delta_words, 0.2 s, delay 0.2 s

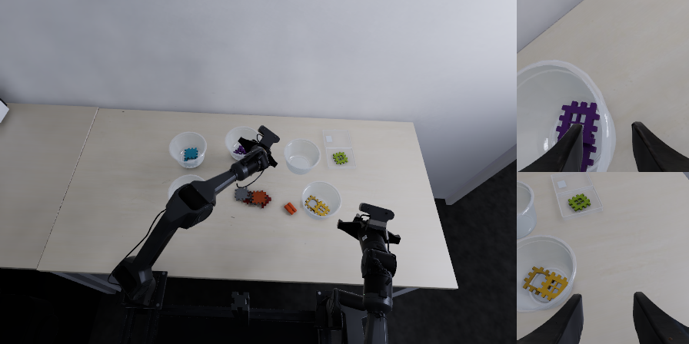R 330 835 323, 20 66 72, 96 0 -27, 36. L 23 969 658, 2 73 68, 82 38 -43, 36. Camera 1052, 2 87 50, 100 -2 0

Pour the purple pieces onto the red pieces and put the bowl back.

R open 1 L down 15 away 16 tipright 1 close 31
